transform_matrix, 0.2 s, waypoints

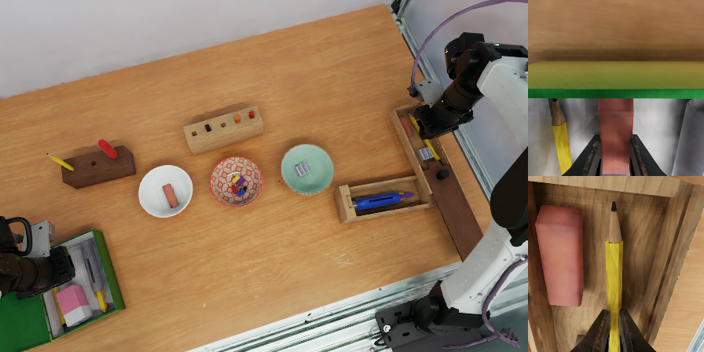R 359 -452 57, -5 1 -100, 7 -100 -2, 8. L 305 386 19, 10 1 -99, 13 -99 1, 18. Camera 153 -3 759, 29 -9 -95, -29 -96 0
right matrix: 0.996 0.074 -0.051 0.359 0.075 -0.997 0.012 -0.452 -0.050 -0.016 -0.999 0.057; gripper: 0.008
left matrix: 0.986 0.133 0.103 0.305 0.133 -0.991 0.005 0.386 0.103 0.009 -0.995 0.019; gripper: 0.018

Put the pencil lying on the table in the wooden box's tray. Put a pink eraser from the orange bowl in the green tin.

right matrix: 0.996 0.074 -0.049 0.359 0.075 -0.997 0.011 -0.452 -0.048 -0.015 -0.999 0.057; gripper: 0.000
left matrix: 0.986 0.133 0.103 0.305 0.133 -0.991 0.005 0.386 0.102 0.009 -0.995 0.019; gripper: 0.011
